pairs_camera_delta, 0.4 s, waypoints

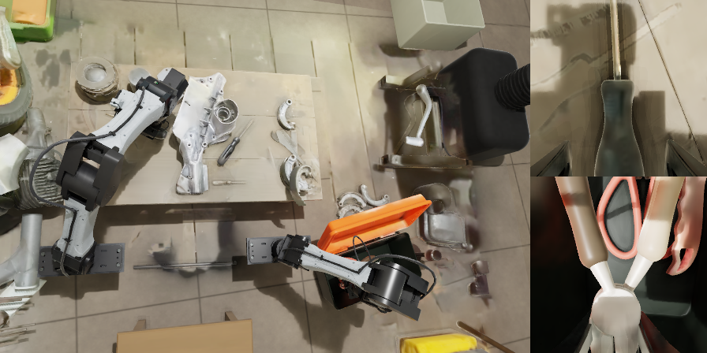R 298 361 1208, -8 1 100, 25 97 1, 26. L -354 -157 972, -52 8 85, 32 -90 28, 58. Camera 1278, 24 -20 -95

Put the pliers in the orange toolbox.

R: position x=-18 y=+0 z=+79 rotation rx=+8.9 ry=-1.5 rz=+2.4 grip=-26 | L: position x=-8 y=+13 z=+40 rotation rx=-0.1 ry=-0.4 rz=-1.5 grip=-1
